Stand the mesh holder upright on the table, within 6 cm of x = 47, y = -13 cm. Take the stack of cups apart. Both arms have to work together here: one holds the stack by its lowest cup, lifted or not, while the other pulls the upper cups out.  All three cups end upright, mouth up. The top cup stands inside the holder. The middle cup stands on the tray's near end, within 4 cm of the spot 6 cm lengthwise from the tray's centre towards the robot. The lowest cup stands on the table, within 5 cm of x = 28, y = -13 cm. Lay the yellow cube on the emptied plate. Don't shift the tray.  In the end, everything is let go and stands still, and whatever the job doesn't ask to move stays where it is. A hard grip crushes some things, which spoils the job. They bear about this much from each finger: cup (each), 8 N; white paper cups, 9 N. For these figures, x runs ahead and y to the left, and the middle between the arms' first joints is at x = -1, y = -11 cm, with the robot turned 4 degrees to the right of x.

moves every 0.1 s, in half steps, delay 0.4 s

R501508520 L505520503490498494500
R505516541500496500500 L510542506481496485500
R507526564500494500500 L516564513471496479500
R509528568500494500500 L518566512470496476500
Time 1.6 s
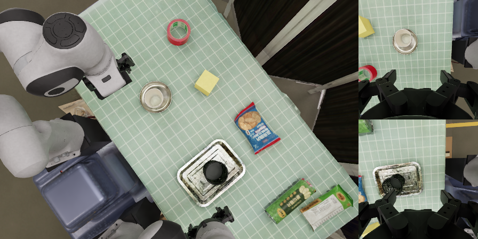C585 R516688190497600500415498448085e418600129 L449685297500600500415500447085e348602234

R507526566500494500500 L521562511469496475500
R505526565 L520562510470496476500
R507526566500496500500 L520564510469496478500
R510526566500494500500 L521564511469496478500
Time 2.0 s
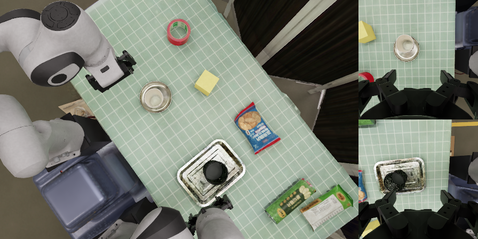C585 R517692199498600500417498445085e423598132 L450694298511598486417501444085e350600239

R509526568500494500500 L520562513469494478500
R507524566500494500500 L519562515470494476500
R507526566500494500500 L522560514470496476500
R507526566500496500500 L522562514470496476500
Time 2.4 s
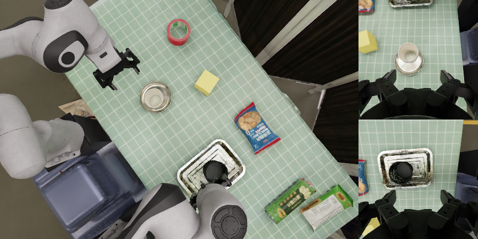C585 R518697212498600500419498441085e432595139 L454707300528590465419502441085e357596251

R507526566502496501500 L523562512470496476500
R507526566500494500500 L521562511470494476500
R508526565500494500500 L520560506470496476500
R510526566500494500500 L522558502472498477500
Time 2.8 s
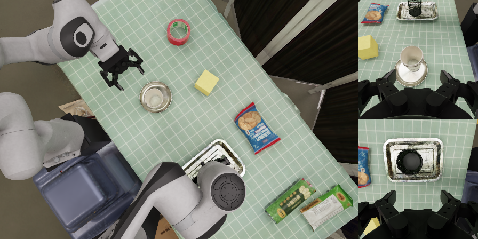C585 R519702225498600500422498438085e442593148 L457719302543574448422501437085e374595264

R510526566500494500500 L520548499479498481500
R508526565498494499500 L518540497484498485500
R508528565499496497500 L515526495489500488500
R510528566501496498500 L510524495489500491500
